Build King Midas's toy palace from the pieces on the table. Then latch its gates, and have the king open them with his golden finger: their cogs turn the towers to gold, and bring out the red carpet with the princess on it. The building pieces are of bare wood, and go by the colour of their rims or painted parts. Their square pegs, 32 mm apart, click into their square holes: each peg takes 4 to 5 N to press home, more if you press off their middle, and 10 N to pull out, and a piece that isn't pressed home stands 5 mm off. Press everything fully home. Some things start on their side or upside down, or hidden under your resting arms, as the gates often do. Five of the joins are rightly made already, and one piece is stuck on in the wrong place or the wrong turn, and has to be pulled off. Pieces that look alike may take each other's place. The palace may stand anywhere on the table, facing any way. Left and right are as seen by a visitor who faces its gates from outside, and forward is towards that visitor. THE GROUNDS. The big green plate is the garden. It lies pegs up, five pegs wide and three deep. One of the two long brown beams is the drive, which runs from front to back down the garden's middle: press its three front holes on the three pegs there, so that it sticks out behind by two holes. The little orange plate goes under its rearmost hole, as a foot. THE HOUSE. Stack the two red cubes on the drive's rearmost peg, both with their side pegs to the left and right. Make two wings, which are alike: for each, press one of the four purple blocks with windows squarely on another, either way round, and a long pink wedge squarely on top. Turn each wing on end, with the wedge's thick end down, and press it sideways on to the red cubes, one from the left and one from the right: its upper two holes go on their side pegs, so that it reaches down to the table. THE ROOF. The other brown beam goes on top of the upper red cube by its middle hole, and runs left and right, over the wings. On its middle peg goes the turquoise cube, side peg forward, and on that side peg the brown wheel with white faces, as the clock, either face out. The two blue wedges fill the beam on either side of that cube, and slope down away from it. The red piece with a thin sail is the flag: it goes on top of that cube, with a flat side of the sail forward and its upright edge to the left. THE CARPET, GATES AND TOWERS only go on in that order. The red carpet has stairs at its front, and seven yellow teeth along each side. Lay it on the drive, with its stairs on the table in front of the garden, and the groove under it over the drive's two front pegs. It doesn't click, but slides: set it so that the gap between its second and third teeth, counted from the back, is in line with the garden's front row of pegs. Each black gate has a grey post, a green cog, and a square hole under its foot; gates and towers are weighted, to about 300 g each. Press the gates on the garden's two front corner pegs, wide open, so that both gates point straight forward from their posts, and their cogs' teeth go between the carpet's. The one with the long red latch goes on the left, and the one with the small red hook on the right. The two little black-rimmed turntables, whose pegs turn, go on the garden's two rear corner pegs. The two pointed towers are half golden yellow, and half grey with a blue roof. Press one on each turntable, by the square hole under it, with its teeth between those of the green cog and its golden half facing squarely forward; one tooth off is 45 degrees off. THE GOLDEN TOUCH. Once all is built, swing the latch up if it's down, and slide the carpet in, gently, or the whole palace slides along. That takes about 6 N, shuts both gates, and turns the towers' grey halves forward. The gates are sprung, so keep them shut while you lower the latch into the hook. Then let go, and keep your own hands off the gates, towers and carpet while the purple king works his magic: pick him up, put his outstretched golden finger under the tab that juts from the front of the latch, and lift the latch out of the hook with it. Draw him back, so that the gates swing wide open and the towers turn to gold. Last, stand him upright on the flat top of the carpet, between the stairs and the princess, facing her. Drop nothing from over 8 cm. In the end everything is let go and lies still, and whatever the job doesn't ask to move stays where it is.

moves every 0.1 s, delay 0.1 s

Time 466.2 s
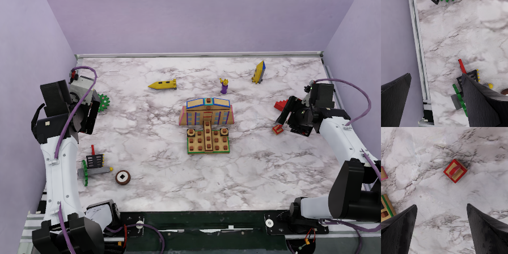C560 R588716380490584554589532467064 L415686366482570569593534490065

R508485509493529488500
R508484509494529486500
R509484509497529484500
R510483510499529482500
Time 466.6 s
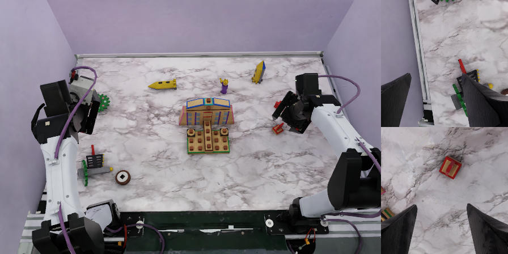C560 R587715381509590543581519445064 L415686366482570569593534490065

R511482509502528480500
R512481509504528479500
R512481510508526477500
R512481511510525476500
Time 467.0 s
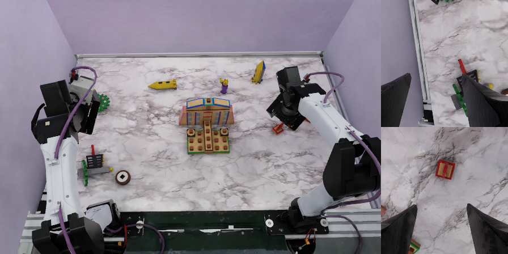C560 R586713382530588535570505429064 L415686366482570569593534490065

R513492513512521477500
R514499515513518479500
R514501514513514483500
R514502512511510487500
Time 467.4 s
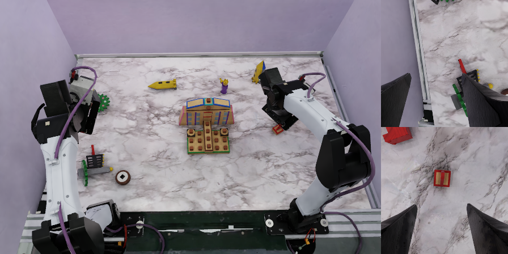C560 R586715383550580532558497418064 L415686366482570569593534490065

R512503510510507490500
R510503511509505492500
R509502511508503493500
R507499511507502494500
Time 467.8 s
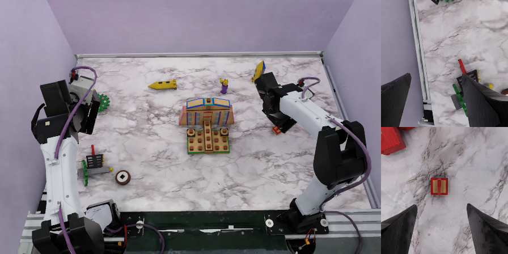C560 R588718384556577531553496415064 L415686366482570569593534490065

R507499510507502494500
R507499510507502494500
R508502509506502494500
R508501509506502494500
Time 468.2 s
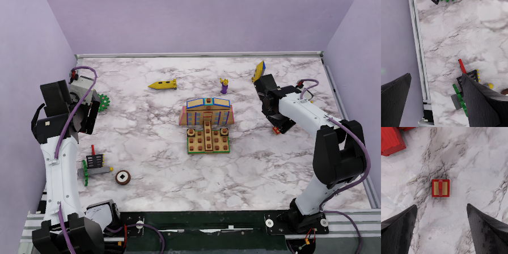C560 R588720384556576532553497415064 L415686366482570569593534490065

R508498509506502494500
R508495509506502495500
R508493509506502495500
R508493508506502494500
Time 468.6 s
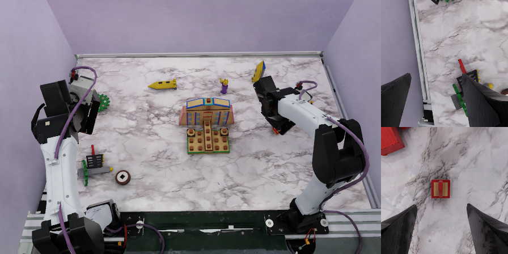C560 R588722384556576532553497415064 L415686366482570569593534490065

R507493508505502494500
R507493507505502494500
R508492507505502494500
R508492507505502494500
R508492507505502494500
R508492507505502494500
R508492507505502494500
R508492507505502494500
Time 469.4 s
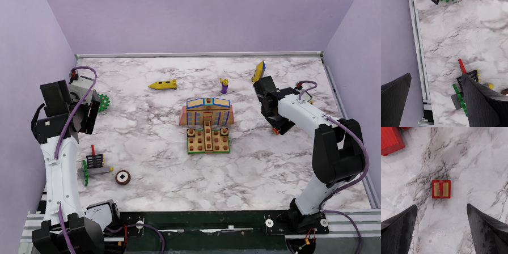C560 R588722384556576532553497415064 L415686366482570569593534490065

R507492507505502495500
R505493506504501496500
R503495505503501498500
R502496504503500499500
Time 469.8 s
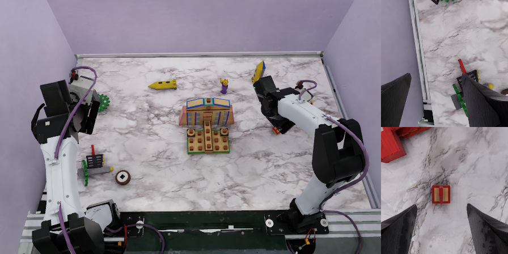C560 R589721385559573534552497415064 L415686366482570569593534490065

R501497504
R501497503
R502497502
R502497501
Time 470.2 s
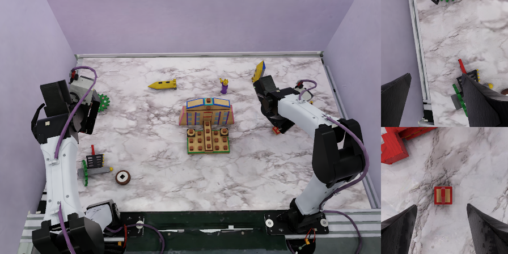C560 R589721386559573535552499414064 L415686366482570569593534490065

R502498500
R502498500
R502498500
R502497500
R502497500
R502503501
R503509501501501499500
R504515501
R504518502
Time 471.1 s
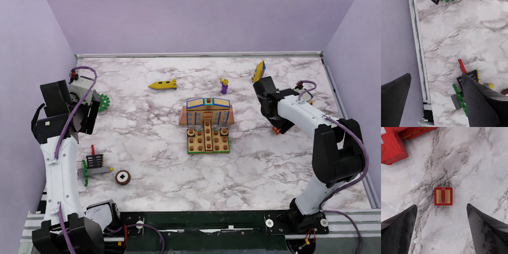C560 R589722386560572535552499414064 L415686366482570569593534490065

R503519503
R503517504
R503515505
R504514504
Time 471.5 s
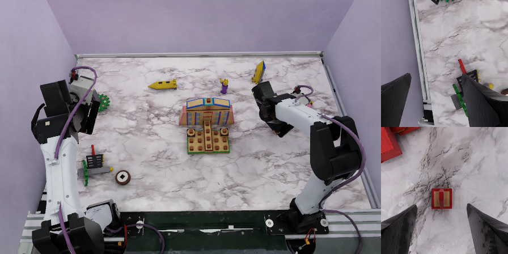C560 R590728386560572535552498414064 L415686366482570569593534490065

R504513504
R505512503
R505510504
R505510503
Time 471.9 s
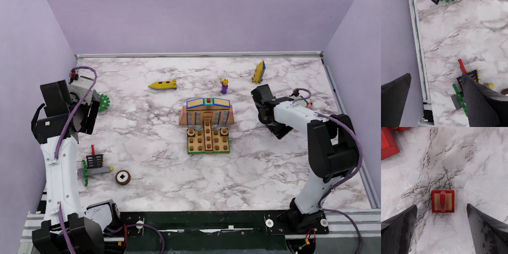C560 R590732386560572535551499414064 L415686366482570569593534490065

R505510503
R505510502
R505508501
R504505501
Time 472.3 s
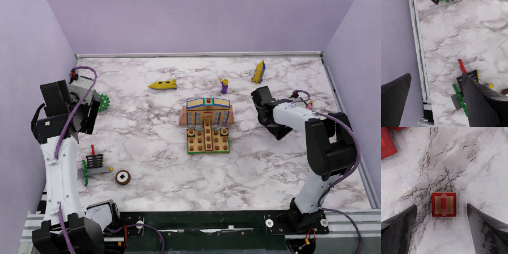C560 R590735387560572535551500414064 L415686366482570569593534490065

R504502501
R504501501
R504501500
R504501500
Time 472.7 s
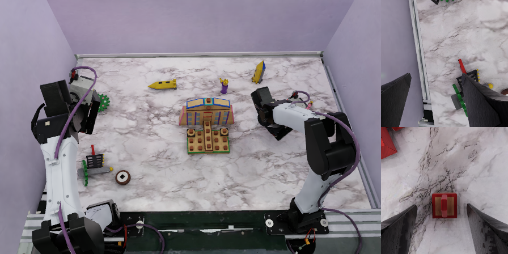C560 R590735387560572536551500414064 L415686366482570569593534490065

R504501500
R504501500
R504501500
R504501500
R503501500
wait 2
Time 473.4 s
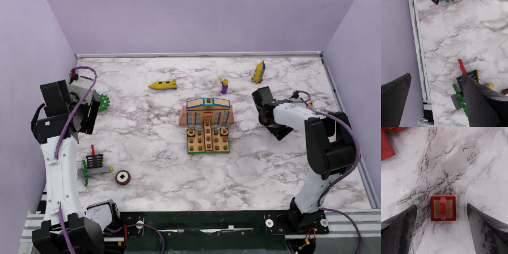C560 R591735387560572535551499414064 L415686366482570569593534490065

hold
R500500500500501500460
R500500500500501500460
R500500500500501500460
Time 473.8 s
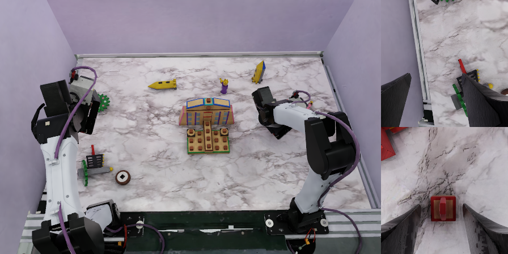C560 R591735387560572535551499414042 L415686366482570569593534490065

R500500500501501500469
R500499500501501500470
R500499500501501500470
hold
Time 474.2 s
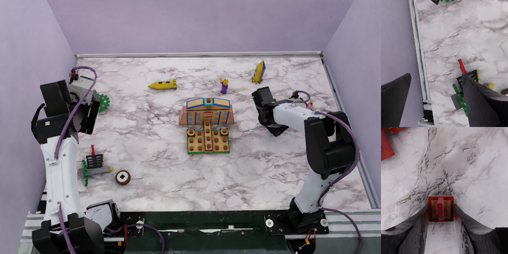C560 R591736387560572535551499414031 L415686366482570569593534490065

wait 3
R499489500
R499480501
R494460503497496502490
R487441508495491503490
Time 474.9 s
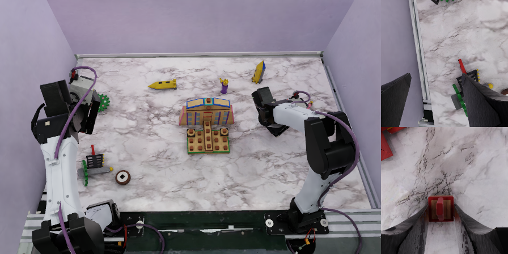C560 R591735387561572534551498414031 L415686366482570569593534490065

R479433510492485505490
R474437505488479507490
R471451496484475508490
R469462490480473508490
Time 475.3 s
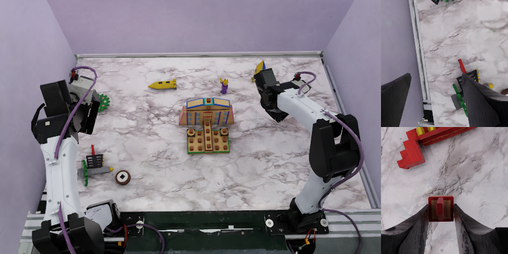C560 R588718393556574538558497419031 L415686366482570569593534490065

R467467489481471508490
R464469491482470508490
R464476491483469508490
R464481490483469508490
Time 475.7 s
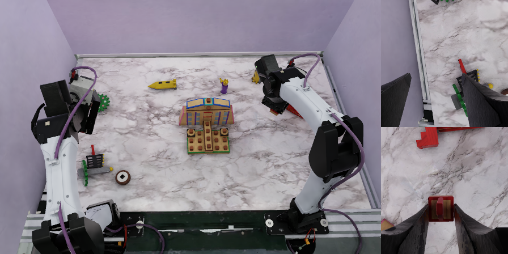C560 R581708392544581538575490434030 L415686366482570569593534490065

R464487491484468508490
R464490492484468509490
R463491493486467509490
R462492495487467510490
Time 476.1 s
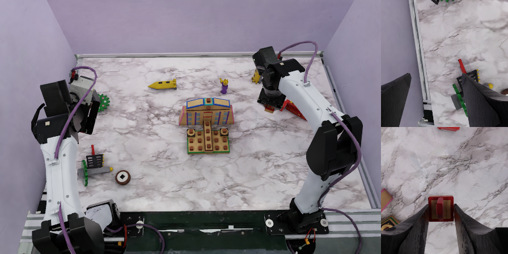C560 R574704392531588536589486456030 L415686366482570569593534490065

R462493496489466510490
R461494497490466510490
R461495498492466510490
R460494498493466510490
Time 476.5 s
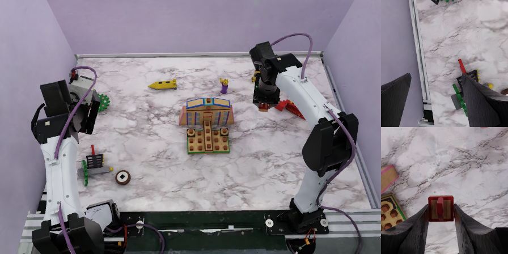C560 R567703392517593533598488482030 L415686366482570569593534490065

R460493499494466511490
R460491499495466511490
R460490500496466512490
R460489499497465512490
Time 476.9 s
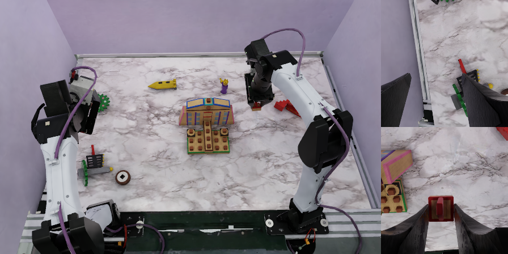C560 R560703393504595531599493509030 L415686366482570569593534490065

R460488499497465512490
R460487498498465513490
R460486498499465513490
R460486497500465513490
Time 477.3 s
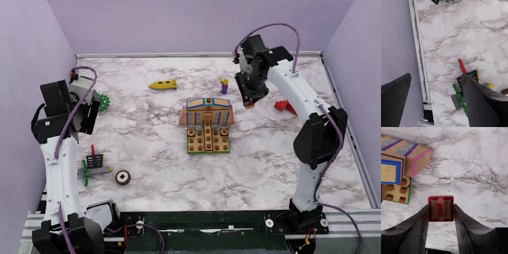C560 R553702394490596528594500535030 L415686366482570569593534490065

R459484497501465513490
R458483496501465514490
R458483496502465514490
R459483495502465515490
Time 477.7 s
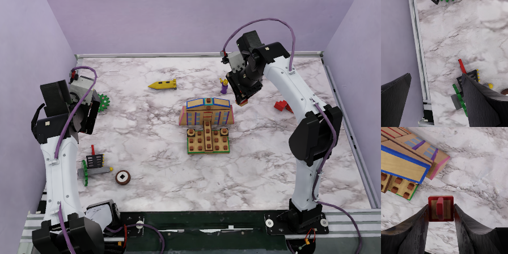C560 R546700395477594524581505559030 L415686366482570569593534490065

R459482495503465515490
R458481495503465516490
R458480494504466516490
R458480493505466517490
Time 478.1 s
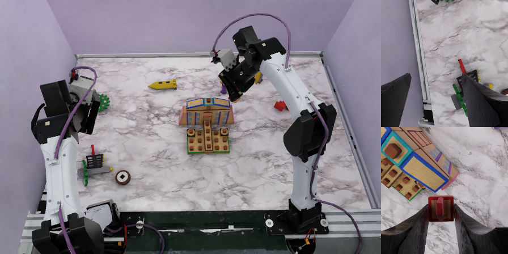C560 R538697397464591519562509578030 L415686366482570569593534490065

R458479491505466517490
R458478491506466518490
R457477491507466518490
R458478489506466519490
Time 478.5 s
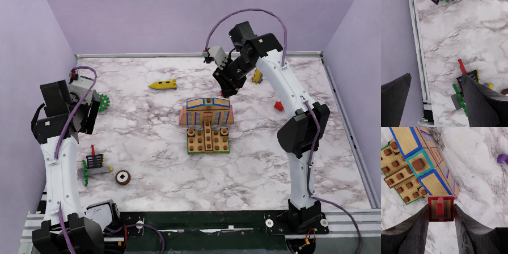C560 R531694399452587513540508591030 L415686366482570569593534490065

R459478488507467519490
R461479487506469519490
R467481484504474517490
R470486485504479515490
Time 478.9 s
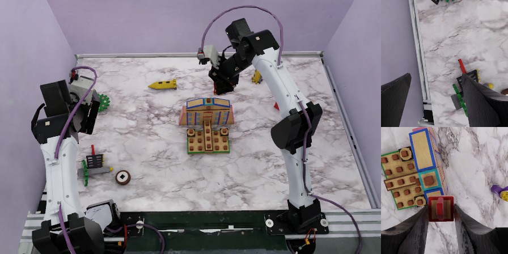C560 R524691400441581507516504599030 L415686366482570569593534490065

R473491484502482514490
R475494485501485513490
R477488488503488513490
R478484490505490513490
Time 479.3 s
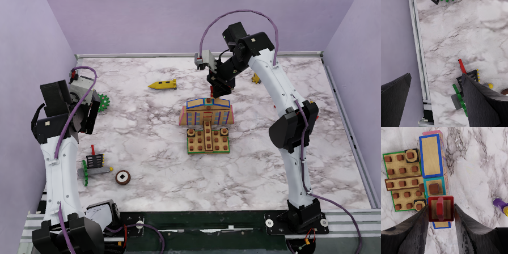C560 R522695398439579499506506600030 L415686366482570569593534490065

R480482490505491513490
R482480489505492512490
R482480490504492511490
R482480490503493510490
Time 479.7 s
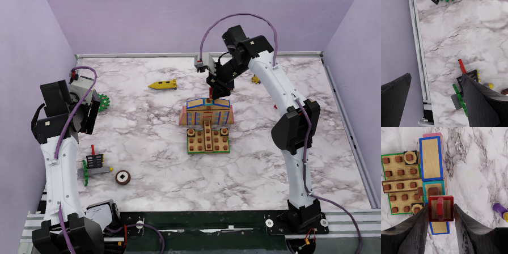C560 R521697398437578499504504600031 L415686366482570569593534490065

R482480490502493510490
R482480490502493510490
R483480490502493510490
R482480490502493510490
R482480490502493510490
R483480490502493510490
R483480490502493510490
R482480490502493510490
R482480490502493510490
R483480490502493510490
R483480490502493510490
R483480490502493510490
R483480490502493510490
R482480490502493510490
R484480490502494510490
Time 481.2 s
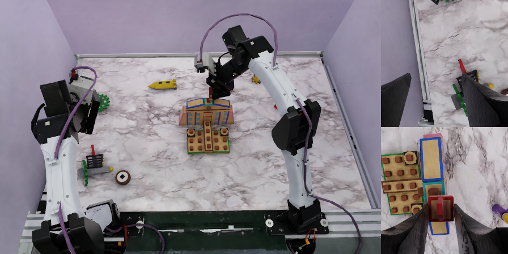C560 R521697398437577499502503600031 L415686366482570569593534490065

R486481492502495509490
R490482493501496508490
R492483494501497507490
R492483494501497507490
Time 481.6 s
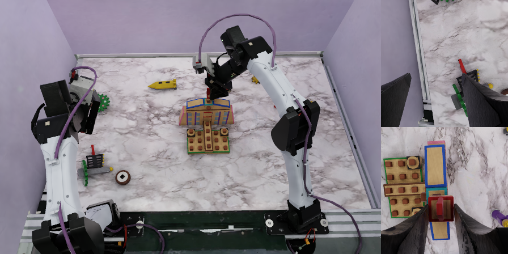C560 R519696397435576498500503600031 L415686366482570569593534490065

R492483494501497507490
R492483494501497507490
R492483494501497507490
R493483494501497507490
R493483494501497507490
R493484494501498506490
R494485495501498505490
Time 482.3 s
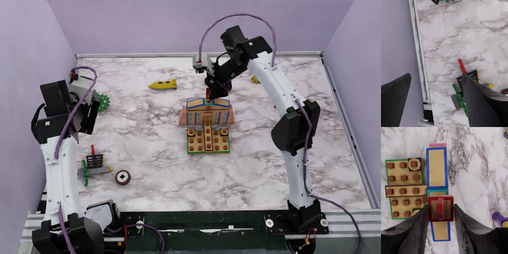C560 R518696397434575497499503600031 L415686366482570569593534490065

R495487496501499505490
R495488496501499505490
R495488496501498504490
R495488495500499504490
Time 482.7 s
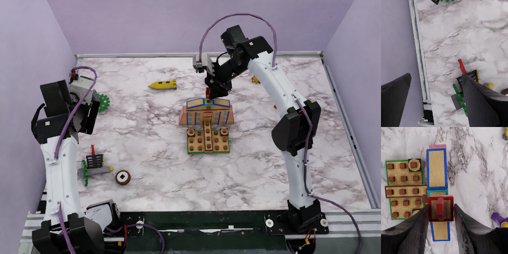C560 R518695397433575498499502600031 L415686366482570569593534490065

R495489495500499504490
R495488495500499504490
R495489495500498504490
R495489495500498504490
R495489495500499504490
R495489495500499504490
R495489495500499504490
R495489495500498504490
R495489495500498504490
R496489496500499504490
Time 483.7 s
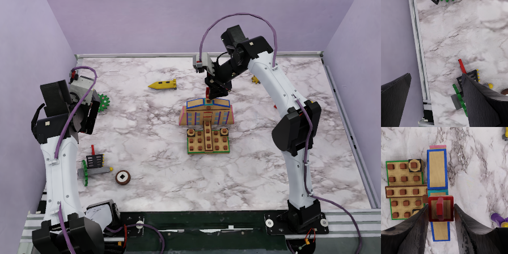C560 R518695397433574497499502600031 L415686366482570569593534490065

R496489496500499503490
R496490496501499503490
R497490496501499503490
R497490496501499503490
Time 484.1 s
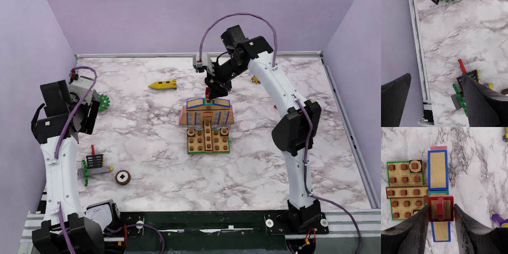C560 R518695397433574497498502600031 L415686366482570569593534490065

R497491497500499503490
R497493497
R497494497
R497494497
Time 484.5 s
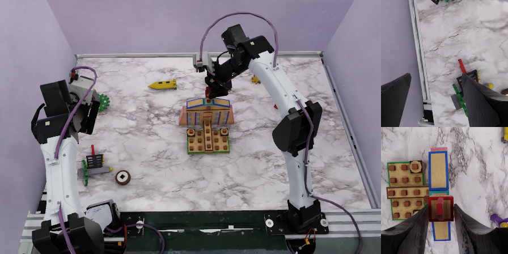C560 R518693396432573498498502600031 L415686366482570569593534490065

R497494497
R497494497
R497494497
R497494497
R497494497
R497495498
R498495498
R499497498
